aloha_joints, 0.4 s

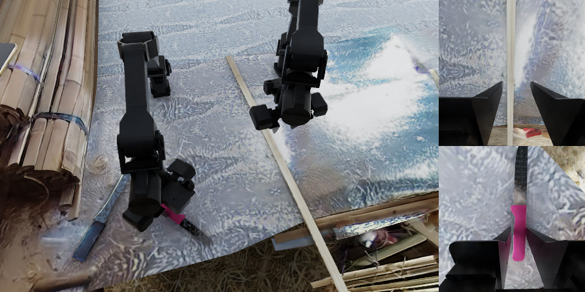R joints -6 134 110 -61 -7 -46, 472 -263 29, 10 11 -99, 65 -76 -2, 20. L joints -24 122 107 -82 1 154, 350 72 104, -11 3 -99, -3 100 3, 48. Camera 824 -221 690, -61 15 -78, 24 97 0
[-0.426, 2.122, 1.866, -1.426, 0.015, 2.688, 0.56, -0.111, 2.346, 1.926, -1.063, -0.124, -0.810, 0.24]

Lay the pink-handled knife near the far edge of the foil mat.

[-0.426, 2.122, 1.866, -1.426, 0.015, 2.688, 0.57, -0.111, 2.357, 1.921, -1.048, -0.127, -0.823, 0.00]
